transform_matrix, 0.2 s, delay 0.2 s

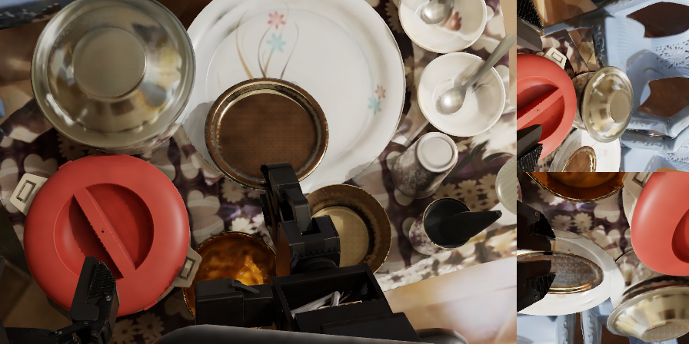R 328 -20 85, 74 14 -66, 67 -12 73, 11. L 274 220 186, 81 -13 -56, -15 -99 1, 82. Camera 154 23 951, 22 -3 -98, -16 -99 0
right matrix: -0.029 0.674 0.739 0.328 0.983 -0.115 0.143 -0.020 0.182 0.730 -0.659 0.085; gripper: 0.011
left matrix: 0.559 -0.154 0.815 0.274 -0.076 -0.988 -0.134 0.220 0.826 0.013 -0.564 0.186; gripper: 0.082

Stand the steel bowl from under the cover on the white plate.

right matrix: -0.061 0.671 0.739 0.329 0.981 -0.097 0.169 -0.022 0.185 0.735 -0.652 0.119; gripper: 0.000
